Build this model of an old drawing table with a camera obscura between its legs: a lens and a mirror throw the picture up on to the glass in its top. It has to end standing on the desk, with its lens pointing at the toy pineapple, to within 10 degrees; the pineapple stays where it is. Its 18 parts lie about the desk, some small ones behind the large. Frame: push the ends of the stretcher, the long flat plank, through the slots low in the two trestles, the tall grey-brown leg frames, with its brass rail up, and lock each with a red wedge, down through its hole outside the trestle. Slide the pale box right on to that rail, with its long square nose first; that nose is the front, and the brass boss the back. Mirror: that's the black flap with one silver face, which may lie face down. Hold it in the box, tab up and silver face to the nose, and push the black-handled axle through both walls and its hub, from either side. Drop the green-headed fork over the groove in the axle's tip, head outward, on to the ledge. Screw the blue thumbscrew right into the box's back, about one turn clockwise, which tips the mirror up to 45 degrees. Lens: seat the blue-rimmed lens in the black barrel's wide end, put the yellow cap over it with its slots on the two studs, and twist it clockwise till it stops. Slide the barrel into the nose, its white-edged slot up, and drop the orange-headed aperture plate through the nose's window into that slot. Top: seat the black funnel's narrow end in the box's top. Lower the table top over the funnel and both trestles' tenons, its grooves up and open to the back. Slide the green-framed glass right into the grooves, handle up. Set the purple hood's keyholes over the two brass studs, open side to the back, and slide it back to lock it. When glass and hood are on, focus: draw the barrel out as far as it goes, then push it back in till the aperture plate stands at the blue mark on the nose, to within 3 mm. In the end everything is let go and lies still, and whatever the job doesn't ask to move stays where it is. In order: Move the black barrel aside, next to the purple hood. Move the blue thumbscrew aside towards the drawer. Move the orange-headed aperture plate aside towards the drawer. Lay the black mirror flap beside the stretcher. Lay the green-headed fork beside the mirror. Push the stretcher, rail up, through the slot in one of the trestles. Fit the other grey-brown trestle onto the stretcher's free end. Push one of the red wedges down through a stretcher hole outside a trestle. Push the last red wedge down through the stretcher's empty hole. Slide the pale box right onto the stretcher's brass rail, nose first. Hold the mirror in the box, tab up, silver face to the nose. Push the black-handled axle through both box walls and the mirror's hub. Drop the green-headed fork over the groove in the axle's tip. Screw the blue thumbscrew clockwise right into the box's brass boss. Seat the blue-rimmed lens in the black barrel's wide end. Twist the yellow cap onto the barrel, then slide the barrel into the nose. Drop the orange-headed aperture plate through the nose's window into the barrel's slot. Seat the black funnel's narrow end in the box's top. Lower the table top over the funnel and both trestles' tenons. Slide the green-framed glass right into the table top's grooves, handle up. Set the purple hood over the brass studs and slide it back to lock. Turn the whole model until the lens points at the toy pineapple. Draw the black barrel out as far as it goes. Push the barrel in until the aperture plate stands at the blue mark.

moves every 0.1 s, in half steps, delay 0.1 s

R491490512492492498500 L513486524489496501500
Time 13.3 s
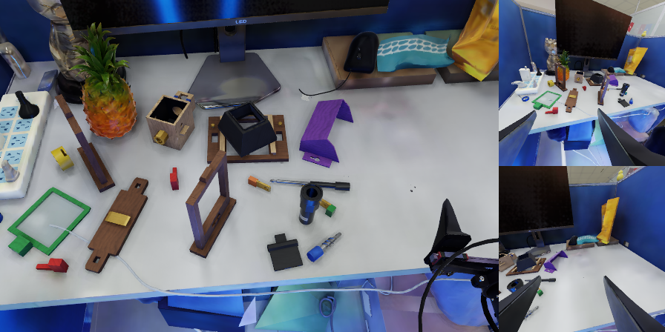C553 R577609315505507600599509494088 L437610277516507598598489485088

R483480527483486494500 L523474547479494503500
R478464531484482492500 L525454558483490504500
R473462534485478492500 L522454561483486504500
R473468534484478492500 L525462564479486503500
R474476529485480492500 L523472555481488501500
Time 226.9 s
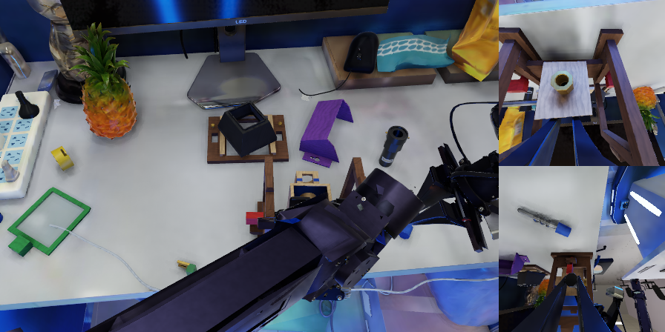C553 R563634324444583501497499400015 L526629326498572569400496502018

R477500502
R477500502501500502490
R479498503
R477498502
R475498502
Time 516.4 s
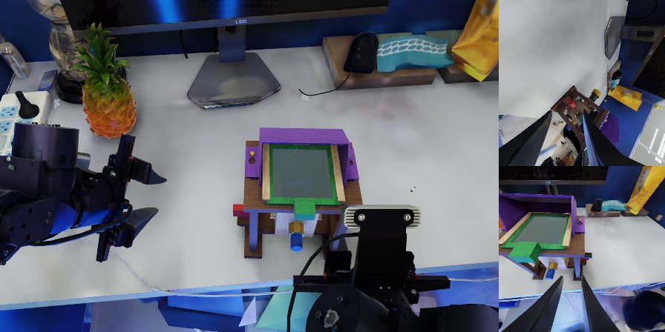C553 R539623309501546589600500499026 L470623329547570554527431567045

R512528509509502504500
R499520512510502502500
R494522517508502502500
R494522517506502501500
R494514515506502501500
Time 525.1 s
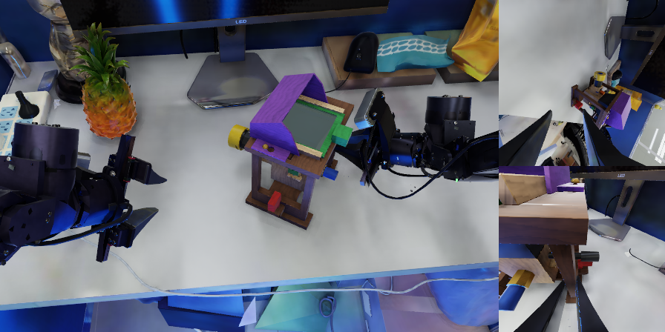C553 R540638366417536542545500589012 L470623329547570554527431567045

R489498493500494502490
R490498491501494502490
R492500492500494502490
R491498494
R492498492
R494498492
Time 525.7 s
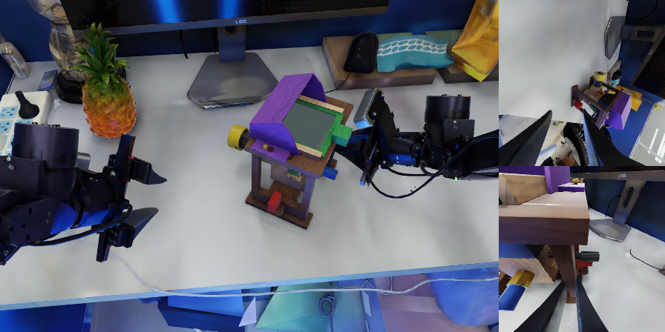C553 R540638366416536541544500590012 L470623329547570554527431567045

R494498492
R494500492
R494500492
R496498493
R495498495
R495500495
R497500495
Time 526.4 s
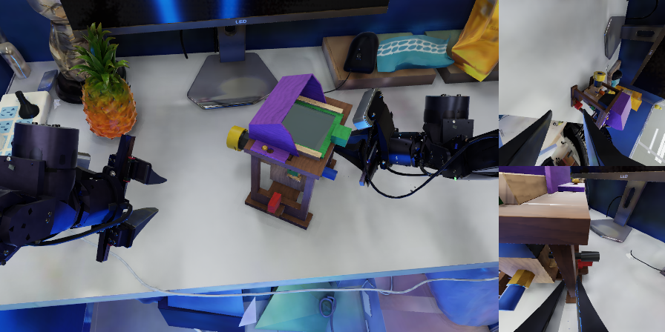C553 R539638366416536540543500590012 L470623329547570554527431567045

R499498496
hold
hold
hold
hold
hold
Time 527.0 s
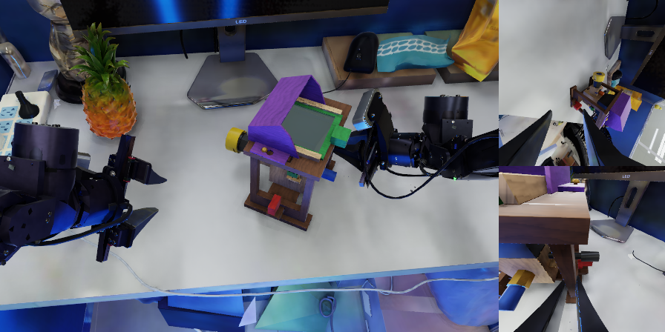C553 R539638365415536539542500591012 L470623329547570554527431567045

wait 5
L522488518500506494468
L545478534502510486468
L557474537501512482480
L561476536499514481489
L562474539497514481492
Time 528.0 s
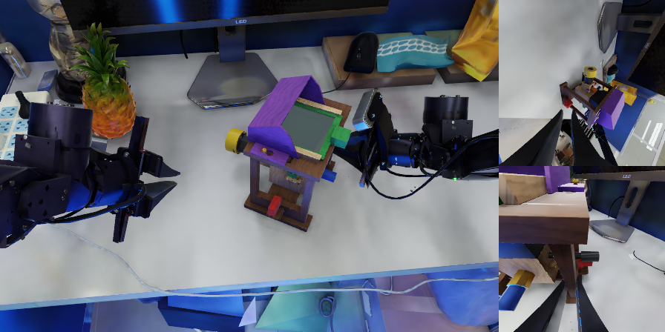C553 R539638365415536539542501591012 L479618336556565552524428565009

L559478536497514481500
L560478534495514480500
L558478533496514483500
L556478531496514483500
L537486516497512489500
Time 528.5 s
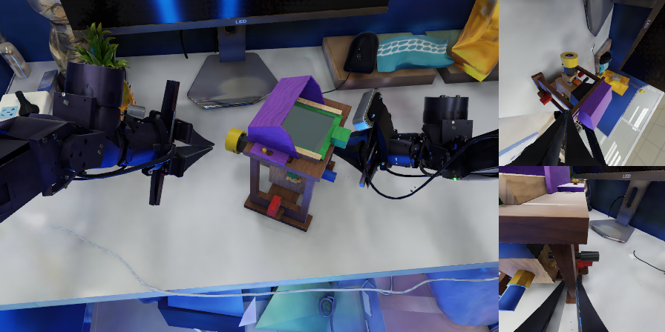C553 R539638365415536539542501591012 L493612347570556544520425563003

L530490514496510491500
L528490513496508491500
L530490514496508491500
L527492509496508493500
L523494508498506493500
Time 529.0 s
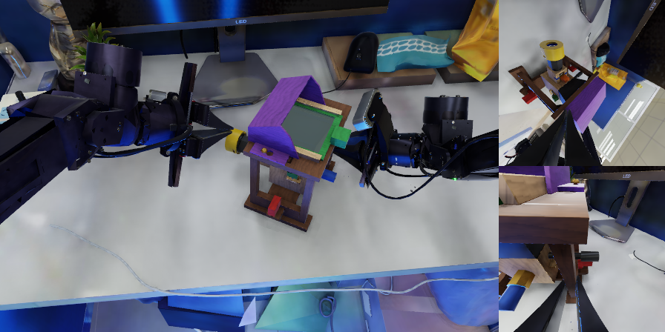C553 R539638365415536539542501591012 L498610350575553540519425563003

L519496505498506493500
L517496504499506496500
L516494504499506496500
L517494504499506496500
L516496504497506495500
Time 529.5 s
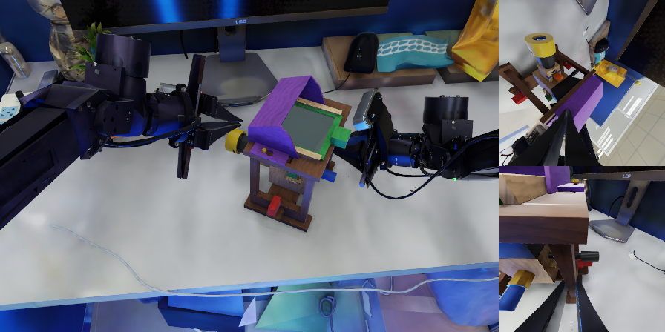C553 R539638365415536539542501591012 L501609352578550538518424563003

L510498501
L505500497
L503500497
L503500497
hold
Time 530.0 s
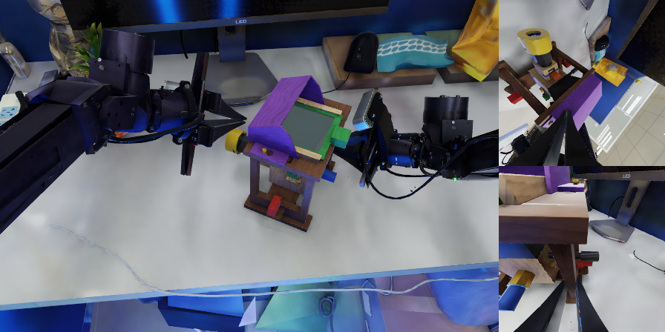C553 R539638365415536539542501591012 L502608353579550536518425564003

hold
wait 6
L505500497
L509500496
L512500495
L511498497
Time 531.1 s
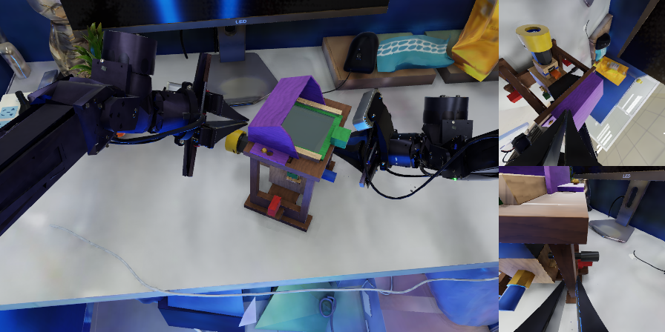C553 R539638365415536539542501591012 L504609351579550535519425564003

L506498500
L504496501
L504496501
L504496499
L504496499
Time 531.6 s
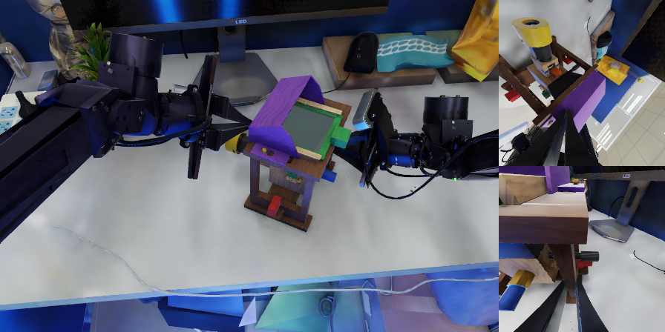C553 R539638365415536539542501591012 L505610351579550535519426564003

L502494500
L500490502
L500490502
L500490502
L500490502
L500492502
L500494502
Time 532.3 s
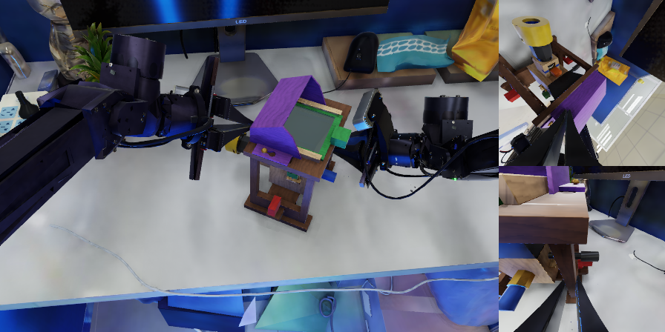C553 R539638365415536539542501591012 L505609351579550535518425564003

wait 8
L481504510501498502500
L460510521501496504500
L464538528502488517540
L481570526499482527540
L499588518498482531530
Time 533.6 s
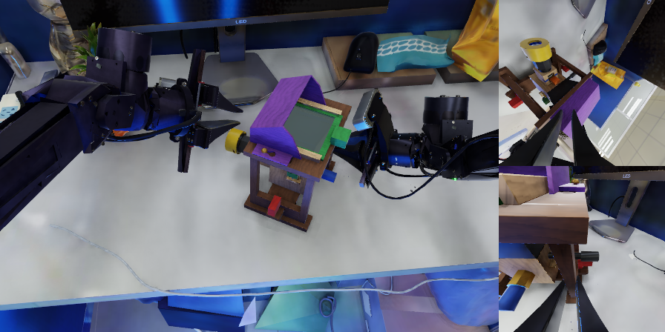C553 R539638365415536539542501591012 L500614356570557543521426564038

L505580514499486527511
L500564516502488523500
L495542513500492515500
L496538509499492512500
L498536508501494513500
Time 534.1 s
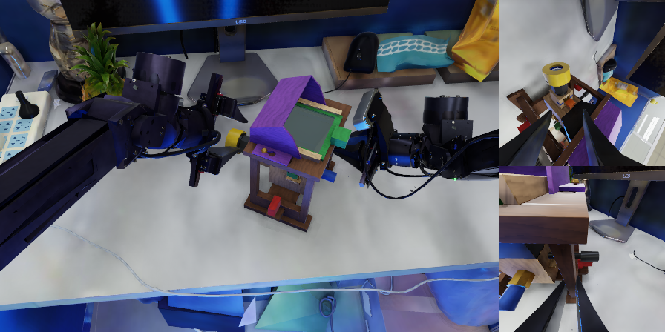C553 R539638365415536539542501591012 L500623358559564548525428565045

L500536508501494513500
L500534506499496510500
L499532506499496510500
L499528506499496510500
L500526506500496508500
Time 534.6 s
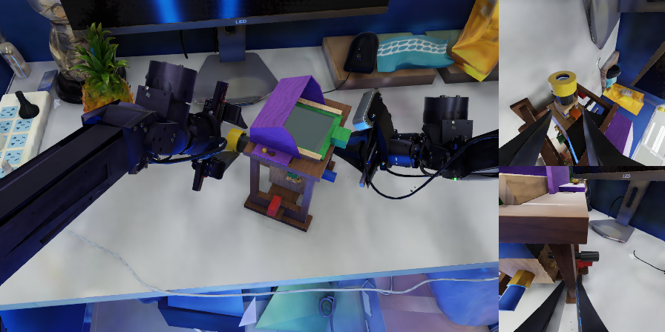C553 R539638365415536539542501591012 L500628359552568552527429565045

L499528506500496508500
L497524503500498506500
L498518501
L500514500
L500514500
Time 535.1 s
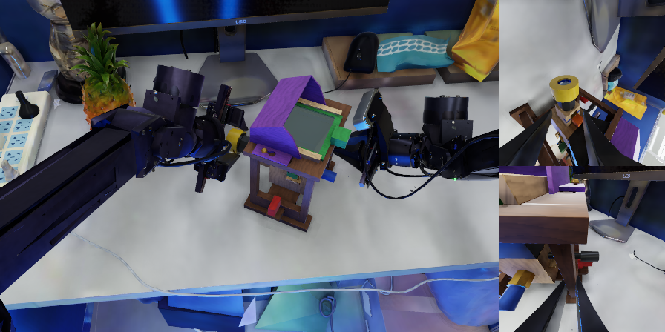C553 R539638365415536539542501591012 L500630360549569553528430565045

L498514500
L498510500
L498506500
L500504500
hold
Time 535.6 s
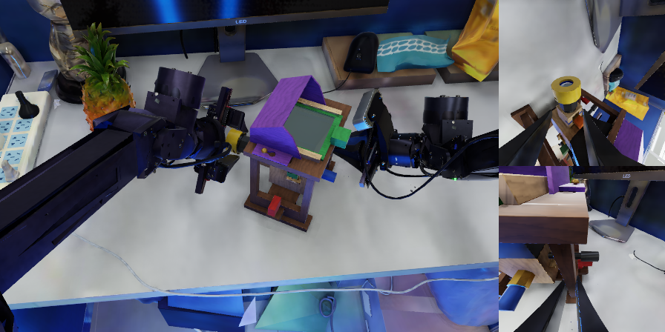C553 R539638365415536539542501591012 L500631360549569553529430565045

hold
hold
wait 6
L507510506
L512516511
L514520510498500501500
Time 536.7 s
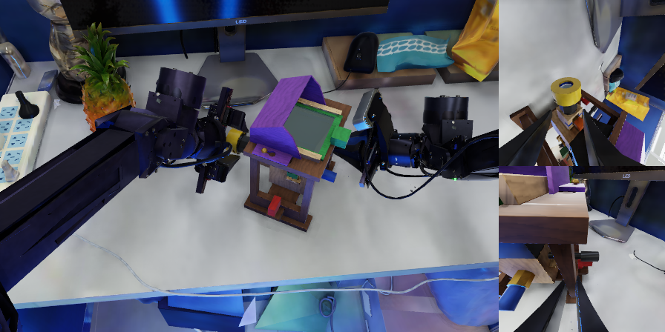C553 R539638365415536539542501591012 L501633361549570553529430565045

L513516507
L511512507
L510510509
L509510506
L507512504
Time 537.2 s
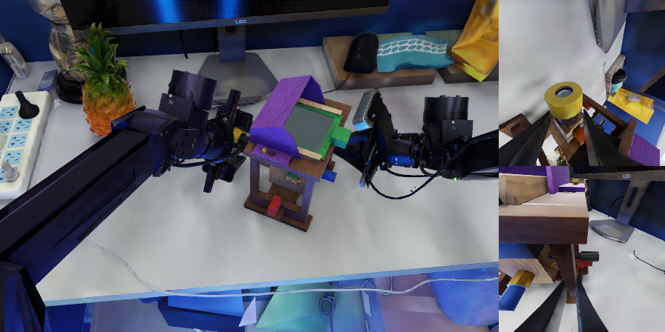C553 R539638365415536539542501591012 L504636363548570552530431565045

L507510506
L505506505500500500460
L504504501500500500460
L502500499500500500468
L502500499500500500470
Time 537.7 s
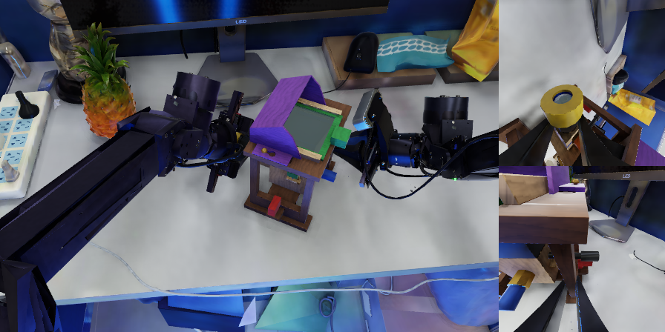C553 R539638365415536539542501591012 L504637364548570552530431565031

L502500499500498500470
L502500499500500500470
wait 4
L498500500
L493500502
L491500504
L486500505
L484500506
L479500509
L477500511
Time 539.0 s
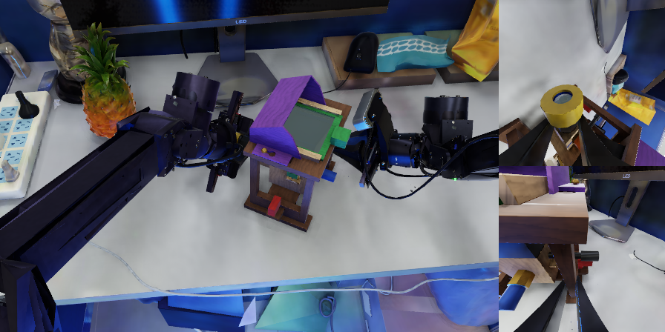C553 R539638365415536539542501591012 L504637364549570552531431565031

L477500511
L477500509
L479500509
L479500509
L479500509
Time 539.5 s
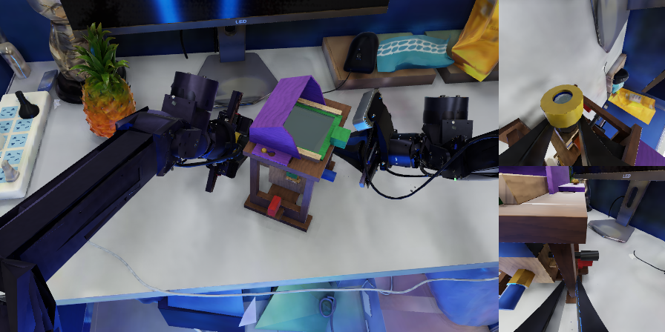C553 R539638365415536539542501591012 L504637364550570551531431565031

L479500509
L479500509
L479500509
L482498508
L483498508
L485498509
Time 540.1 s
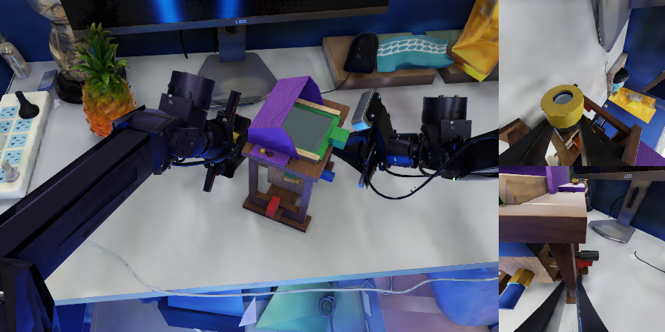C553 R538638365415536539542501591012 L503637364551570550531431565031

L485500509
L487500509
L487498509
L495500505
L513498497
L513498497
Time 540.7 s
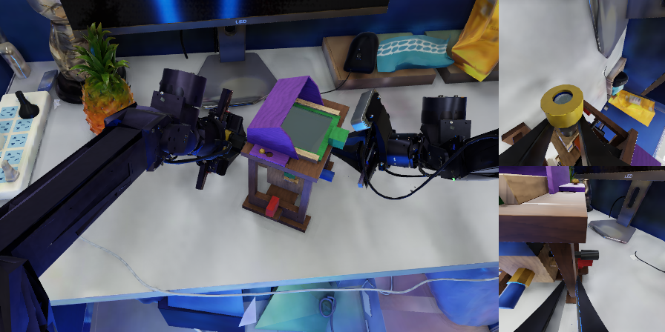C553 R538638365415536539542501591012 L500637366549571551531431566031

L513498497
L509498498
L506500500
L506500500
L504500499
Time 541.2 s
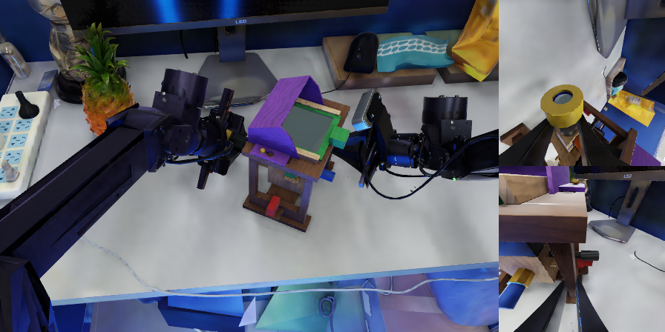C553 R539638365415536539542501591012 L500637366548570552531431565031

L504500499
hold
L504500499
L504500499
L504500499
hold
hold
hold
hold
hold
hold
hold
hold
hold
L500500498
L499498498
L498498500
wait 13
L500500498
L503500497
L500500498498498500526
L500500498498498500526
L500500498500500502522
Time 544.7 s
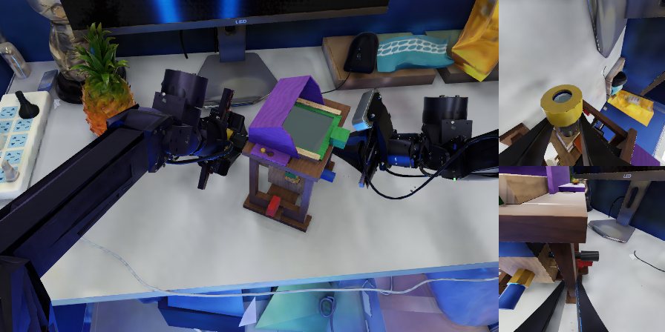C553 R539638365415536539542501591012 L500637366548570552530431566051

L505498495500502500505
L507498496
L507498496
L505498495
L489498503504508493500
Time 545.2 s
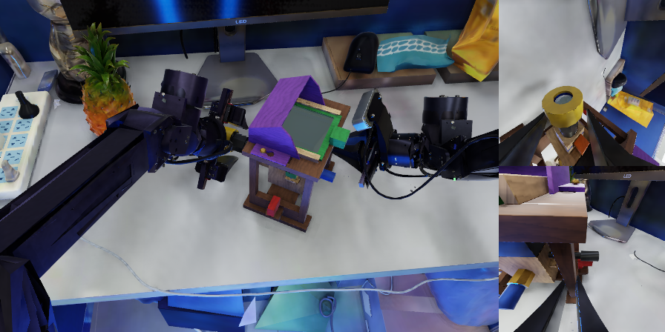C553 R539638365415536539542501591012 L500637366548570552530431566055

L470498511508516484500
L461496517514518479500
L458494520513516481500
L473490516512514485500
L488492507510514486500
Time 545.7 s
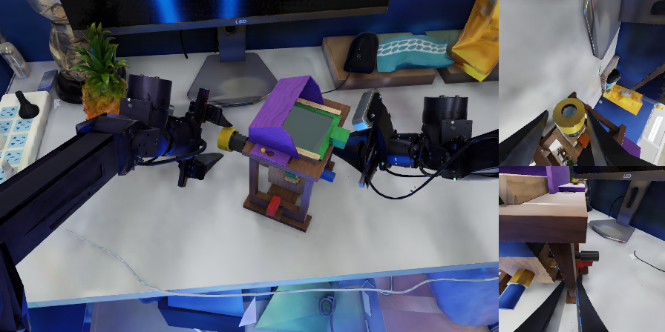C553 R539638365415536539542501591012 L492636369562560551527423558055

L489502503507512489500
L484504504506510491500
L486506507504508491500
L486510505504508491500
L488512505502508492500
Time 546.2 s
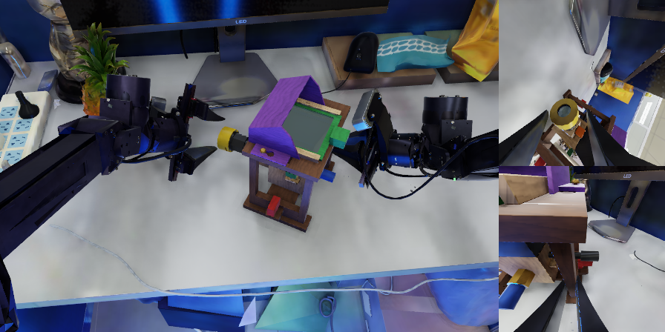C553 R539638365415536539542501591012 L489635370570552549524418552055

L493508502501506494480
L498510500500504498480
L502508499500502500480
L502508499500502500490
L502510499500502500495
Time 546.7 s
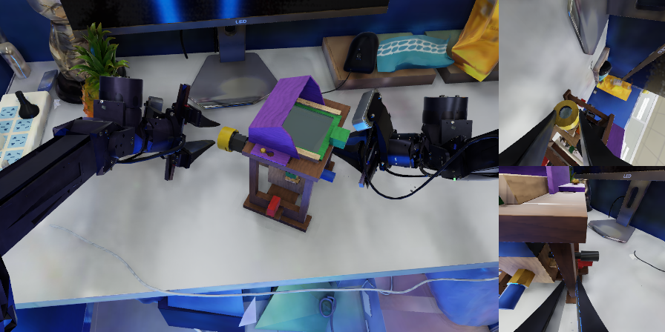C553 R539638365415536539542501591012 L488635371571551549524417551029

L502510499
L502508499
L500506498
hold
hold
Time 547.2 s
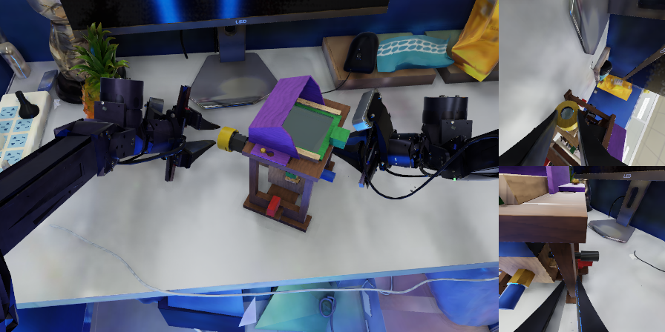C553 R539638365415536539542501591012 L489636370571551548525417551029

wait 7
L502500499
L507500498
L509498496
L513496497
L511494497
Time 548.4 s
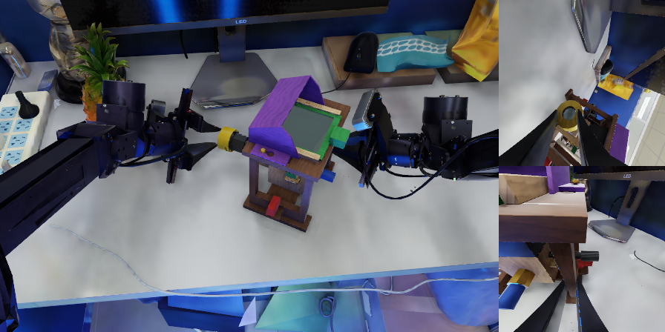C553 R539638365415536539542501591012 L490637369572551547525418551029

L509492498
L509492498
L511488499
L511486499
L509484498
